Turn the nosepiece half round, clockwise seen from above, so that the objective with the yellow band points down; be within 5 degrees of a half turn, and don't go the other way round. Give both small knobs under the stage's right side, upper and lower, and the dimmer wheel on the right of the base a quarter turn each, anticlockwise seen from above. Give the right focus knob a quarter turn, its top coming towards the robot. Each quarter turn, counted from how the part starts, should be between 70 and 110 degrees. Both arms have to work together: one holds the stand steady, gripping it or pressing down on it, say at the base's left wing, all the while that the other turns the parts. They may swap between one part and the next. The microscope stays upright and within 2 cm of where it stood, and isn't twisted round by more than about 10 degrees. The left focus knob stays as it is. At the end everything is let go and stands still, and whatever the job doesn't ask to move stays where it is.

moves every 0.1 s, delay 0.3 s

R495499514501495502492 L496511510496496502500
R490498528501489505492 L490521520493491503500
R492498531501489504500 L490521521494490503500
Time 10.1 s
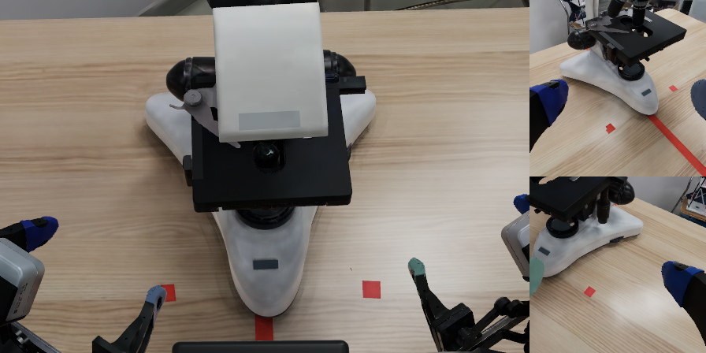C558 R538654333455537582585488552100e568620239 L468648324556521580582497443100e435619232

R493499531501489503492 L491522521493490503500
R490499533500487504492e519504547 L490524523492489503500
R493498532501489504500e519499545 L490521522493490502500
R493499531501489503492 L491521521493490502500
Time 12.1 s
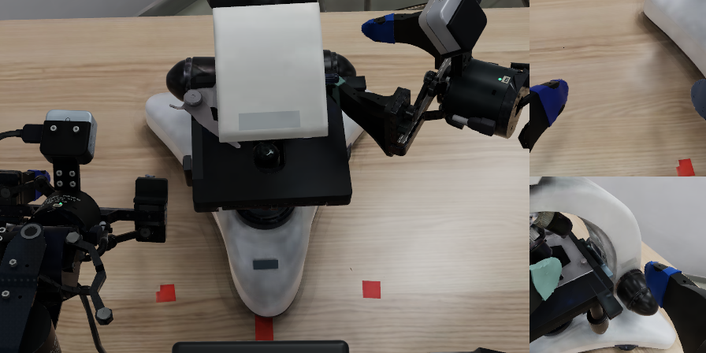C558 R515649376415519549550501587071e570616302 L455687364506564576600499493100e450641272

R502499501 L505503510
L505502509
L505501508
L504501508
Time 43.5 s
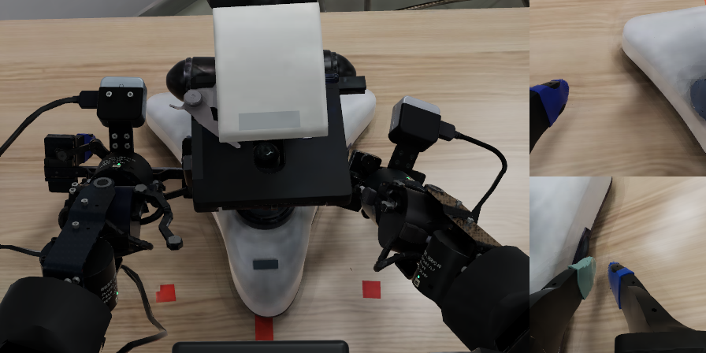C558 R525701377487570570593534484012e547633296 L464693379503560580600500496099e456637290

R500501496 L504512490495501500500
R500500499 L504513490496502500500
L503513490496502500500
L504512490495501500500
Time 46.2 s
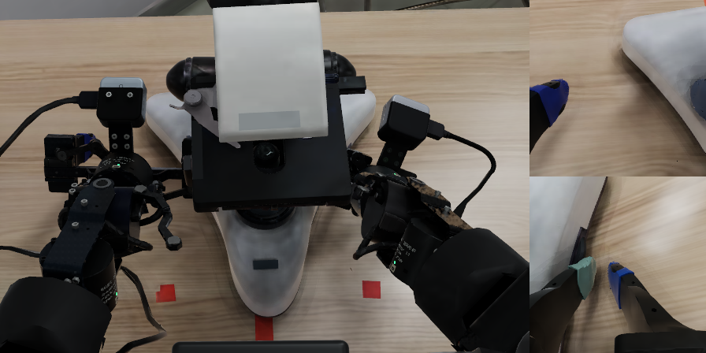C558 R524703378492573568593530479012e540631301 L464693379503560580600500496099e456637290

R502494492 L504512490495501500500
R500497490 L504512490495501500500
R497499492 L504512490495501500500
R496501493 L504512490495501500500
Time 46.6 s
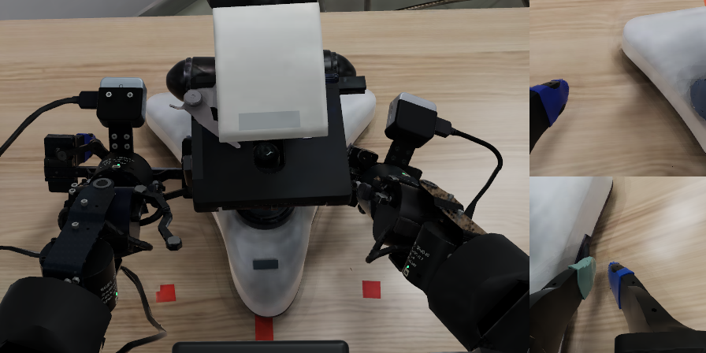C558 R525701378488570571593533483012e543632299 L464693379503560580600500496099e456637290

R498501492 L504512490495501500500
R499501493 L503512490495501500500
R500501496 L504512490495501500500
L504512490495501500500
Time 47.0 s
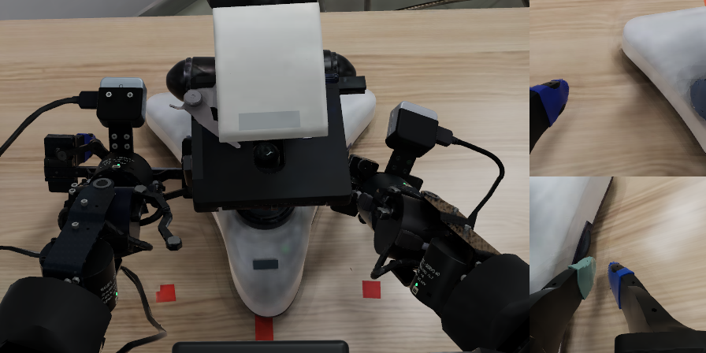C558 R524701375487569571593534484012e547633295 L464693379503560580600500496099e456637290

L504511490495501500500
L504511490495501500500
L504512490495501500500
L504512490495501500500
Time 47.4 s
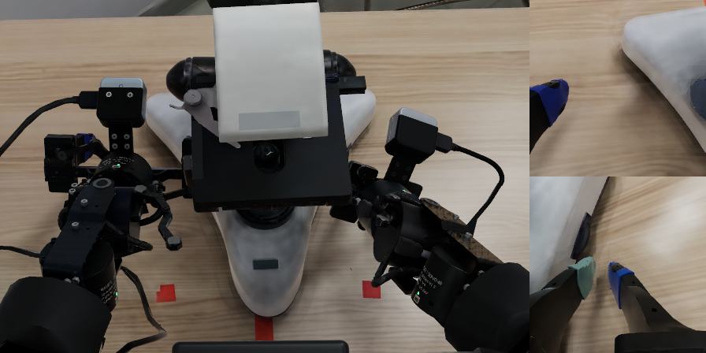C558 R524701374487570571593534484012e548634294 L464693379503560580600500496099e456637290

L504512490495501500500
L504513490495502500500
R501498502502493498500 L504513490495502500500
R503495503505486495500 L503512490495501500500
R506495503507483494507 L504511490495501500500
R504494504507483494507 L504512490495501500500
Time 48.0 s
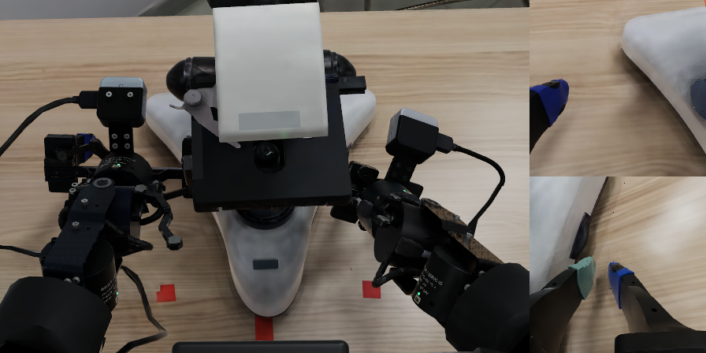C558 R524701374487570571593534484012e548634294 L464693379503560580600500496099e456637290

R504494504507484494508 L504512490495501500500
R505494505507484494505 L504512490495501500500
R506495504507484494507 L504513490495501500500
R506494504507484494505 L504513490495501500500
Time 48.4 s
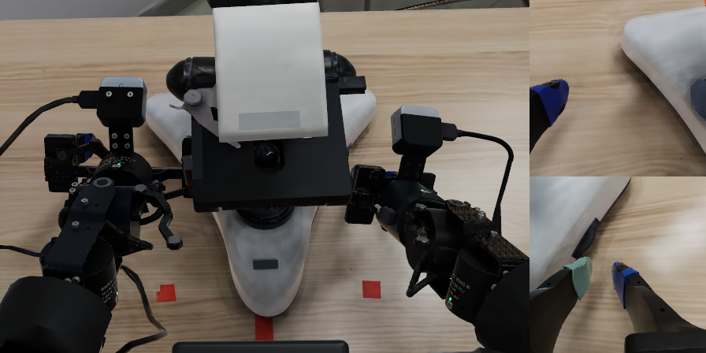C558 R525699375474564573596528509020e552632294 L464693379503560580600500496099e456637290

R502493502506484494506 L504512489495501500500
R498491501507484495500 L504511489495501500500
R490488499508483496506 L504512490495502500500
R486487496508483496500 L504512490495502500500
